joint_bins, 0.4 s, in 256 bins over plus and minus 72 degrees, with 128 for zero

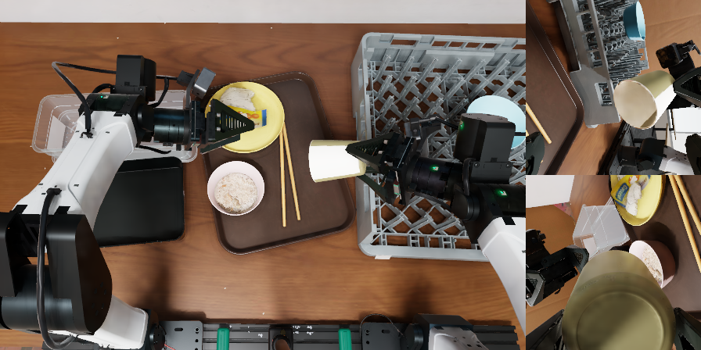R joints 0 70 47 -28 -53 52, 294 -121 212, 40 79 -47, -30 -37 -88, 62. L joints -3 101 71 -43 72 -5, 350 79 212, 8 -95 -30, -23 -31 92, 85. Camera 62 37 789, 34 0 -94, 1 -100 0

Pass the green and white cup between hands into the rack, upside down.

120 131 145 94 147 109 57 124 145 159 99 112 162 212
